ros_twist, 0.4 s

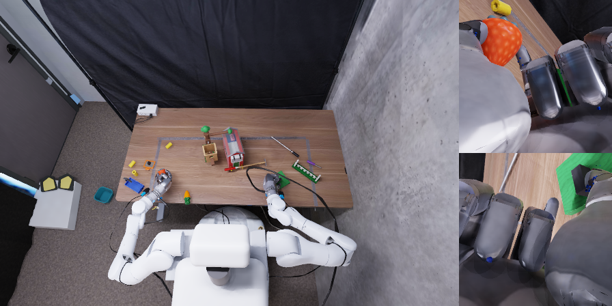R 418 -297 66, 47 -72 -50, -85 -51 -7, 38, tips -59 -139 235, -56 -186 235, -28 -145 135, -6 -146 132, 13 -153 122. L 465 417 81, 91 41 -6, 42 -91 9, 35, tips -71 146 218, -73 194 220, -37 152 123, -16 154 122, 3 162 113. Camera -103 -32 1455, 46 2 -89, 1 -100 -2

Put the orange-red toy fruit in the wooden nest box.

right_twist: {linear: {x: 0.000, y: 0.000, z: 0.000}, angular: {x: 0.00, y: 0.00, z: 0.00}}
right_gripper: {position: 0.040}
right_thumb: {thumb_x: 0.000, thumb_y: 0.000, thumb_z: 0.000}
right_index: {index_x: 0.000, index_y: 0.000, index_z: 0.000}
right_middle: {middle_x: 0.000, middle_y: 0.000, middle_z: 0.000}
right_ring: {ring_x: 0.000, ring_y: 0.000, ring_z: 0.000}
right_little: {little_x: 0.000, little_y: 0.000, little_z: 0.000}
left_twist: {linear: {x: 0.050, y: -0.140, z: 0.171}, angular: {x: -0.22, y: 0.21, z: 0.24}}
left_gripper: {position: 0.000}
left_thumb: {thumb_x: 0.000, thumb_y: 0.000, thumb_z: 0.000}
left_index: {index_x: 0.000, index_y: 0.000, index_z: 0.000}
left_middle: {middle_x: 0.000, middle_y: 0.000, middle_z: 0.000}
left_ring: {ring_x: 0.000, ring_y: 0.000, ring_z: 0.000}
left_little: {little_x: 0.000, little_y: 0.000, little_z: 0.000}
